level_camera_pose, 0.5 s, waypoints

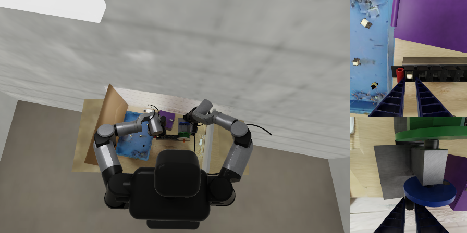R 108 1272 364, -17 99 0, -98 -17 4, 17. L -109 1291 262, 0 100 0, 100 0 -4, 20. Camera 1362, 1 95 30, 100 -1 0
R527818341483599500402483504017 L473823315500600500600500496020

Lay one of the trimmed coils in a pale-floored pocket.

R527818341483599500402483504000 L472816315500600499600500496020
